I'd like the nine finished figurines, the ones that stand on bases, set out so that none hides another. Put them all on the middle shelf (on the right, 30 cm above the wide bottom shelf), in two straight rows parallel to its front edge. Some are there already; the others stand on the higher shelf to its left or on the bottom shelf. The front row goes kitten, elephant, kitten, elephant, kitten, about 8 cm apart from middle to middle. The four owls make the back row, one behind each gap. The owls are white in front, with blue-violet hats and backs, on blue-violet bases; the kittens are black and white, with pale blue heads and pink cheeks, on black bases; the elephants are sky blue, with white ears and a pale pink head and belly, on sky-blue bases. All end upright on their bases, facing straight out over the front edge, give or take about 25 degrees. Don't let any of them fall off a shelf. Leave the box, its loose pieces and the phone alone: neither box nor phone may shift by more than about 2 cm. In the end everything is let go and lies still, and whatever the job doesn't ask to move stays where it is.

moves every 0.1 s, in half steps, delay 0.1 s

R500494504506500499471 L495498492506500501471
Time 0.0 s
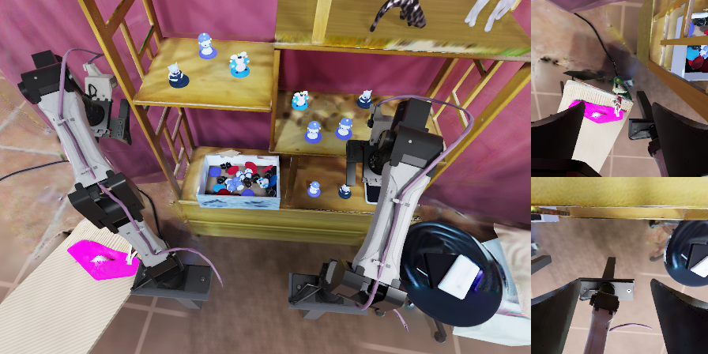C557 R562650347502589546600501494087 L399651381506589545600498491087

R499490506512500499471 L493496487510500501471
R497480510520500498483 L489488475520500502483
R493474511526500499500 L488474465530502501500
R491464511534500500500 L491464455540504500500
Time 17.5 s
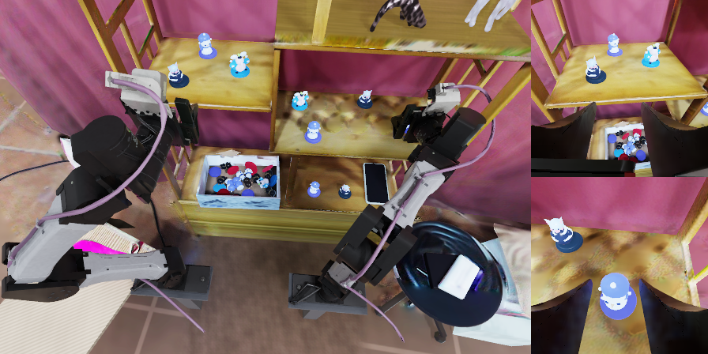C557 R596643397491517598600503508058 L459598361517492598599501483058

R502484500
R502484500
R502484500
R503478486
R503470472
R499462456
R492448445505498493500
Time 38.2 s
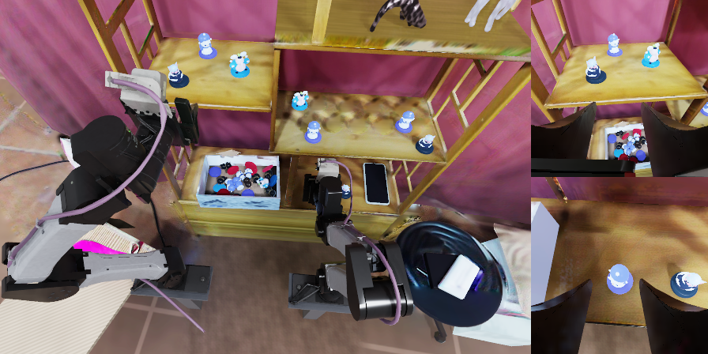C557 R544708381499540591600501501059 L459598361517492598599501483058

R506532517
R508524515
R509520513
R511520511
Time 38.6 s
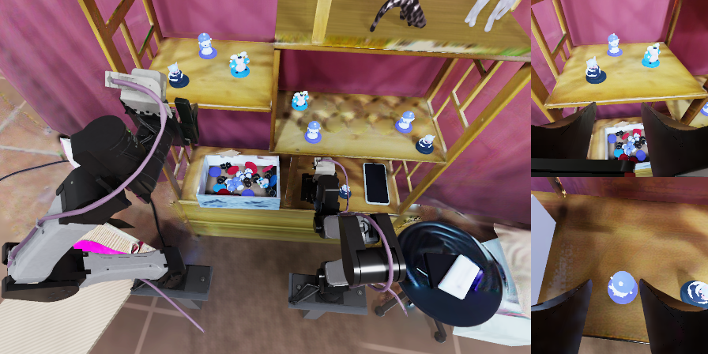C557 R543713385496541591600501504059 L459598361517492598599501483058

R513520509
R513520509
R513520509496502500500
R511516505
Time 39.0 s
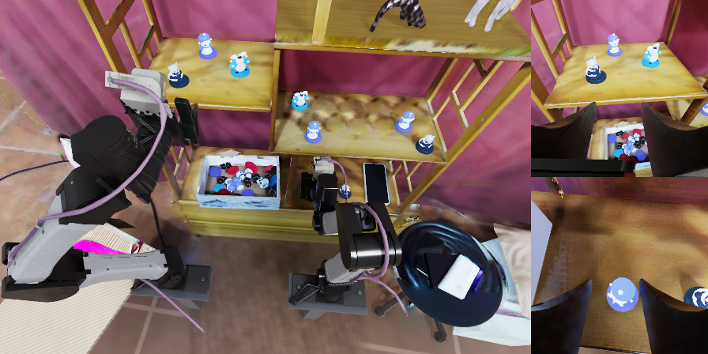C557 R543715388496541591600501504059 L459598361517492598599501483058

R510510501
R510506497
R512506497
R512508495
R512508495
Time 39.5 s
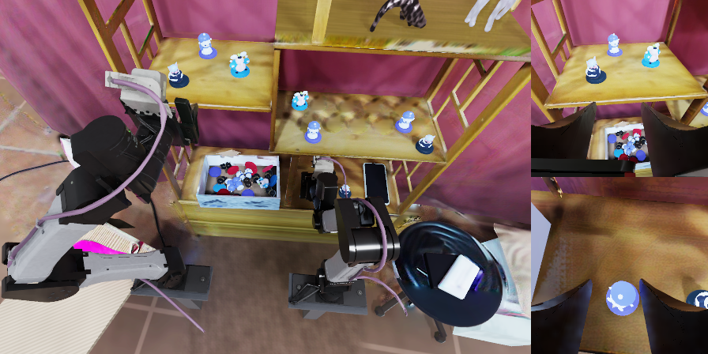C557 R543716388496542591600501504059 L459598361517492598599501483058

R510508495
R506506495
R504506496
R502506496
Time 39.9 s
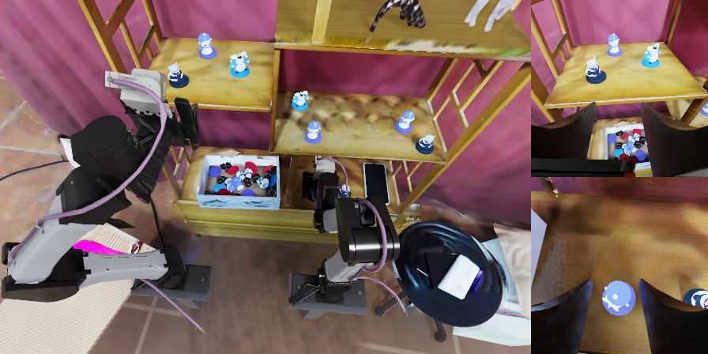C557 R544716389497542591600501503059 L459598361517492598599501483058

R502506496
R500504496
R500504496
R500504496
R500502496
R500502496
R500504496
R500502496
R500502496
R500502496
R500502496
R500502496
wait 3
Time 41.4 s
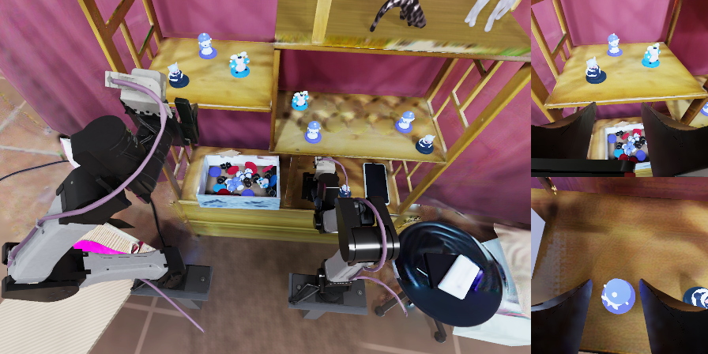C557 R544716388497543590600501503059 L459598361517492598599501483058

hold
R500498500500500500460
R500498500500498500460
R500498502500498500472
R500498502502500500485
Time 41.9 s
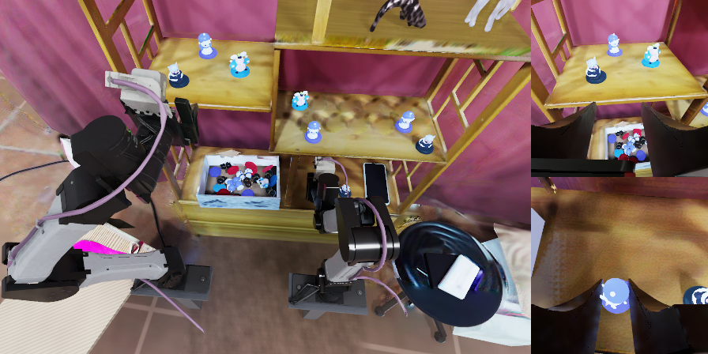C557 R544717388497543590600501503030 L459598361517492598599501483058

R500496502502500500485
R500498502500500500485
R500490502
R500482502
R500474504
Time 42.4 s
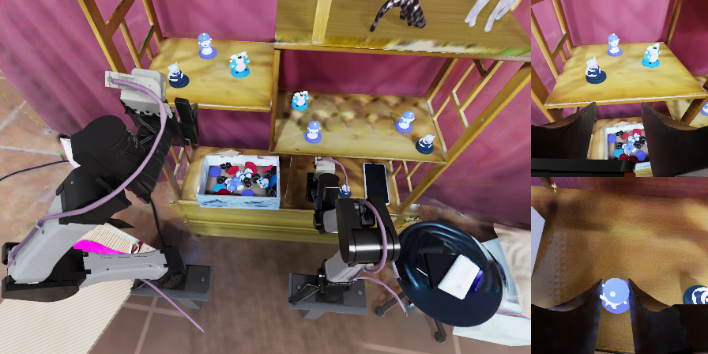C557 R544717387497544590600501503030 L459598361517492598599501483058

R501466510
R499466514508500499490
R500468520510500499490
R500476520508500499490
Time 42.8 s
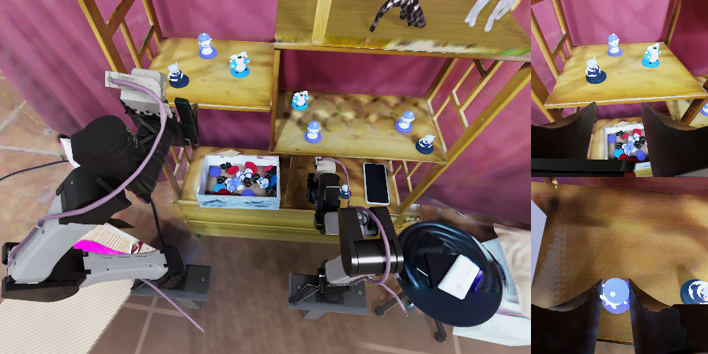C557 R544715386497546589600501503030 L459598361517492598599501483058

R500478520506500499490
R500478520506500501490
R500476520508500501490
R500478518506500501490
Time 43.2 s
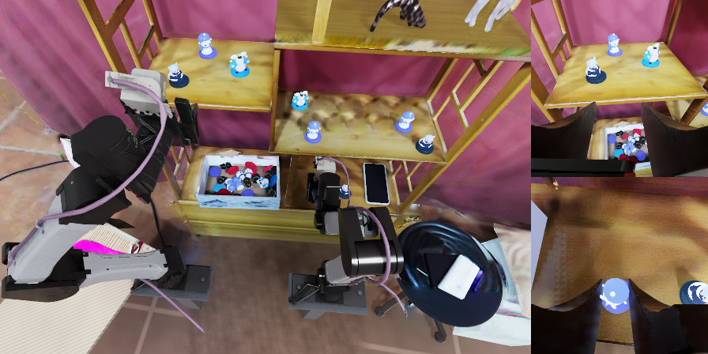C557 R544715386497545589600501503030 L459598361517492598599501483058

R501486512
R501490508
R500496502
hold
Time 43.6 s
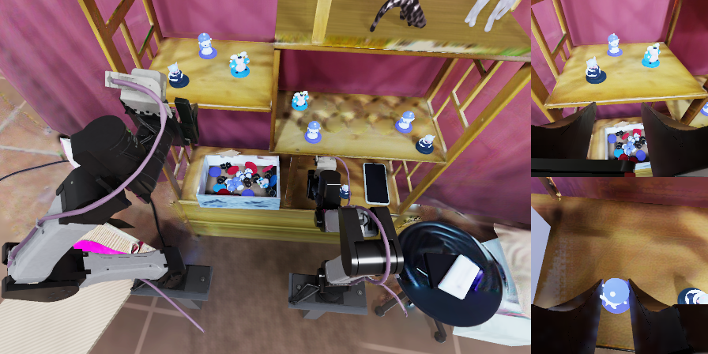C557 R544713388496543590600501504030 L459598361517492598599501483058

hold
hold
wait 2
R501492486504500500490
R501484474506498499490
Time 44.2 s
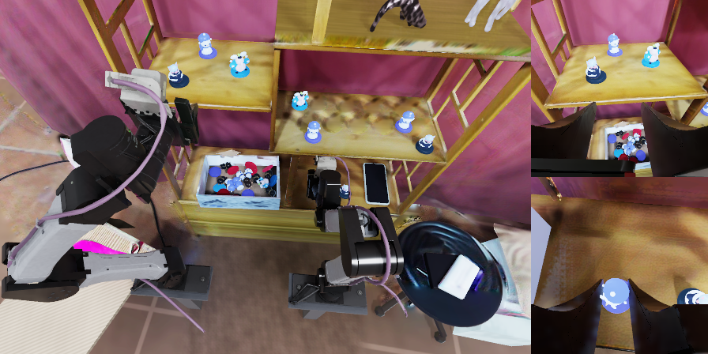C557 R544712388496543590600501504030 L459598361517492598599501483058

R501482452510496499490
R500498428506494499490
R499504416502492500490
R497498418504492500490
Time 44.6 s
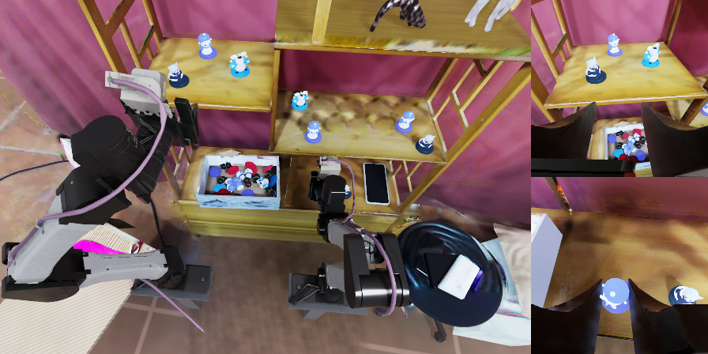C557 R545704383495534594600501505030 L459598361517492598599501483058

R497486428506490499490
R495482434504490500490
R496476438502490500490
R494468442502488500490
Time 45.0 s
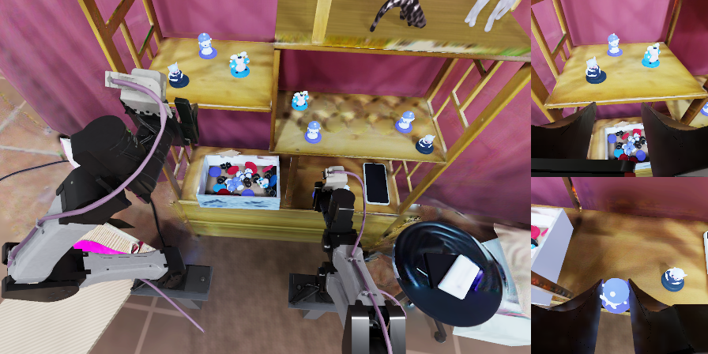C557 R545698371492530595600501508030 L459598361517492598599501483058

R495442448502486500490
R493404456508484499490
R490374465510482499490
R489366467506480499490
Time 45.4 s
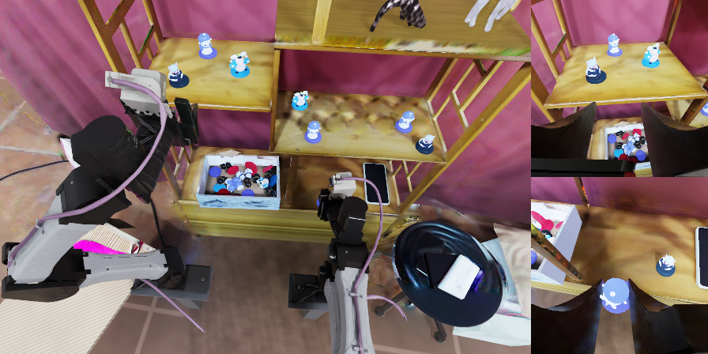C557 R546688361489530595599502511030 L459598361517492598599501483058

R489370473502478498490
R490372481500476498490
R489378493496474498490
R488380499492472499490
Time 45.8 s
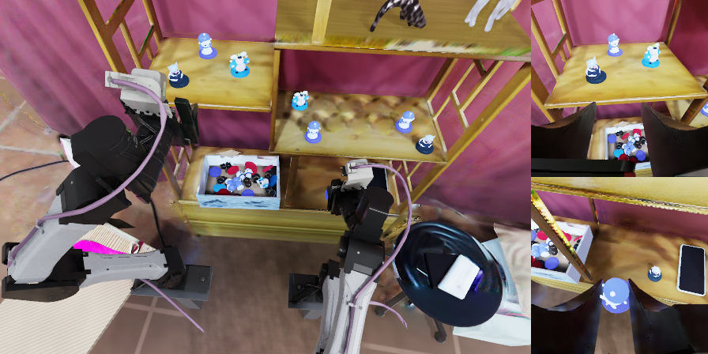C557 R547664355484529594599501516030 L459598361517492598599501483058

R492382517494470497490
R497384530496470496490
R503406552496470496490
R507426566496472496490
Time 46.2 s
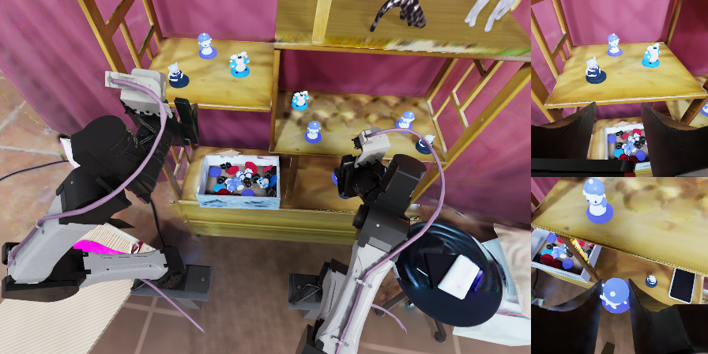C557 R547642356474533591596501527030 L459598361517492598599501483058

R510458577494474499490
R511478585494476499490
R508494580494478501490
R505504582494478501490
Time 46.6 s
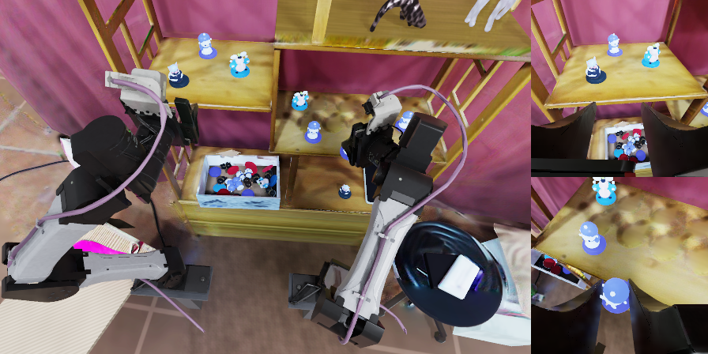C557 R551633368466535587593501536030 L459598361517492598599501483058

R503512586494480499490
R501508590496480498490
R503514590496480498490
R505520584496482498490
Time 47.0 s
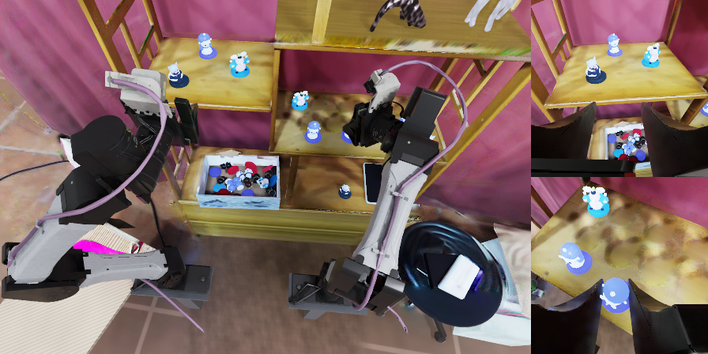C557 R553633382459538583590502544030 L459598361517492598599501483058

R500524574496484498490
R495518551498486498490
R492518541498488498490
R492518539498488500490
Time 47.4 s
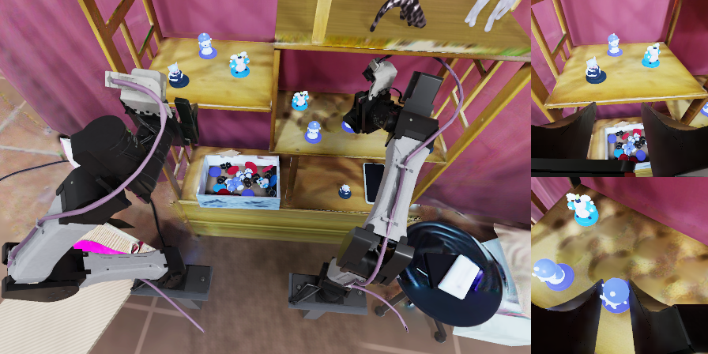C557 R555635391456541580588502548030 L459598361517492598599501483058

R492524539496488500490
R494530539496490500490
R493526531496490500490
R491524525498492500490
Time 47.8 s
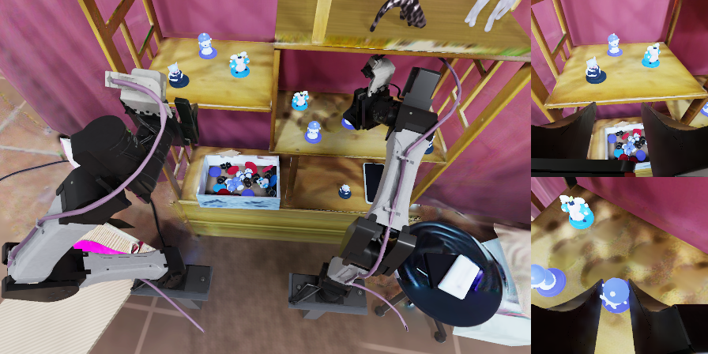C557 R556637395454541579587501550030 L459598361517492598599501483058

R490526523498492502490
R488532521496492502490
R488542519492492503490
R488546519492492503490
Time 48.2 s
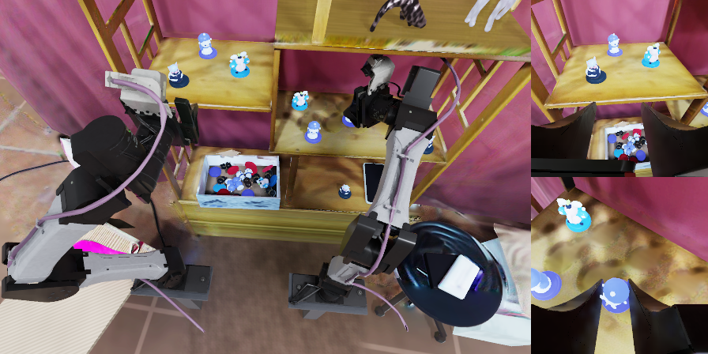C557 R556636396454540579586499551030 L459598361517492598599501483058

R490546519490494505490
R490546515488494505490
R489546513488494505490
R489546513488494505490
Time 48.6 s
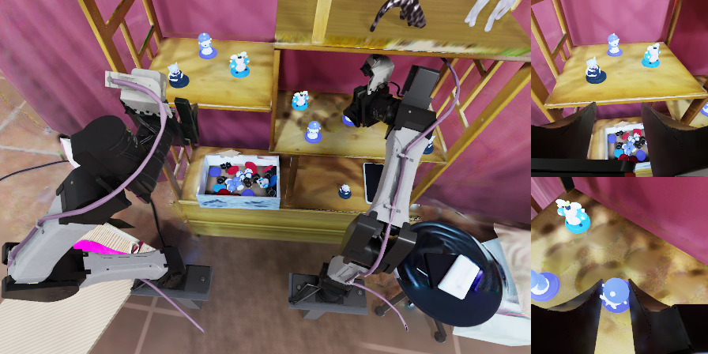C557 R556636397454540579586498551030 L459598361517492598599501483058

R489546513488494505490
R491538511490494505490
R495524507494496503490
R496506502
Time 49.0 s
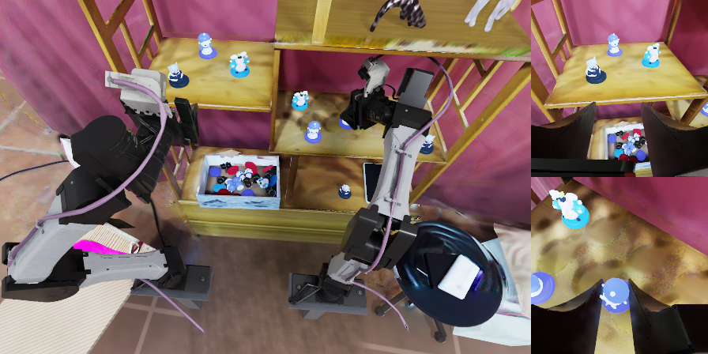C557 R555641399452542577585502553030 L459598361517492598599501483058

R496504500
R498504500
hold
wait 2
R500502500500500500530
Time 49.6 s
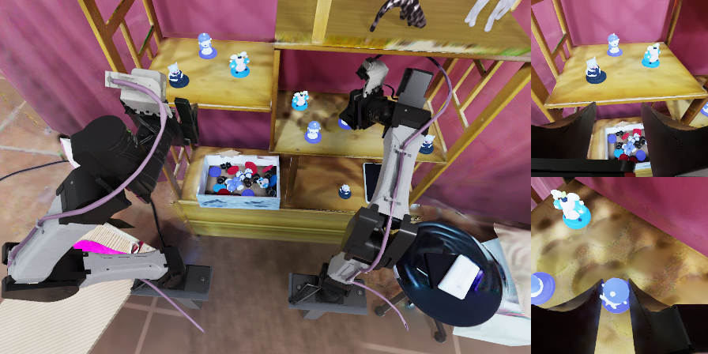C557 R555641399451542576584502554030 L459598361517492598599501483058

R500502500500500500530
R500502500500502500522
R500494500
R502494500
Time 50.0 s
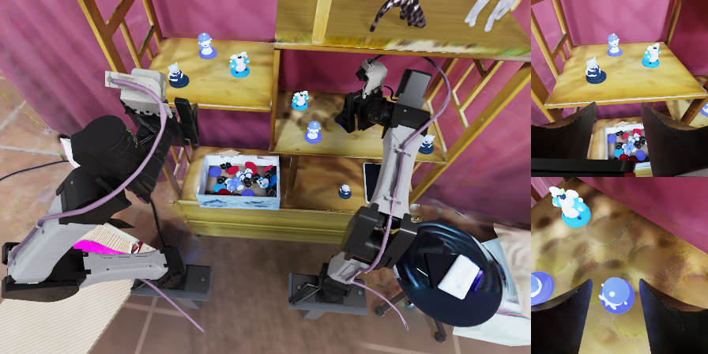C557 R555642399450543576584503554058 L459598361517492598599501483058

R502492498
R502494498
R509484487
R516474476
R524464463
R532444458508500497500
R531440451516502496500
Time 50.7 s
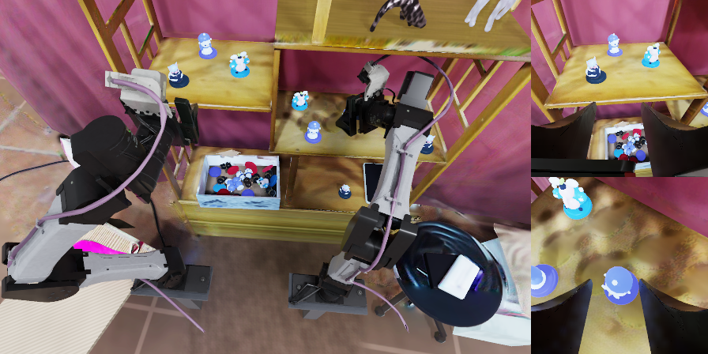C557 R556643395450546574585507552058 L459598361517492598599501483058

R526448445520502498500
R509462437520508500500
R491478431516512502500
R465480433512520503500
